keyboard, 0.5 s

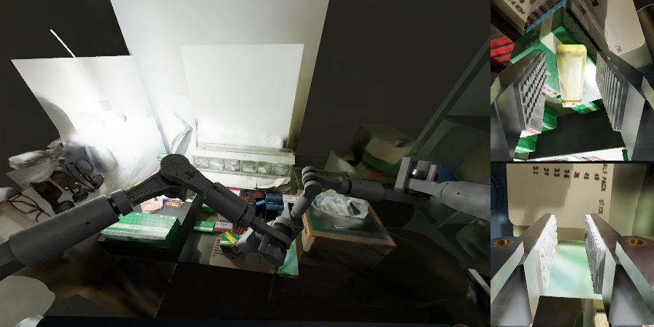R 126 640 331, -21 98 1, 8 0 100, 20. L -30 620 324, -38 87 33, -65 1 -76, 35. Base. Camera 736, 0 58 81, 100 0 0

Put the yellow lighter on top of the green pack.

L> d5 r18 s7
